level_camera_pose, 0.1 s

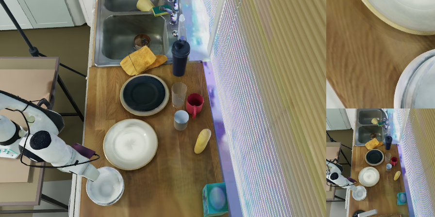R -305 1108 269, 25 96 -13, 86 -28 -42, 33. Camera 1207, 0 88 47, 100 0 0
R424777317525596487586472458033

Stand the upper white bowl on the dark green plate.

R424779319526596488586471458034
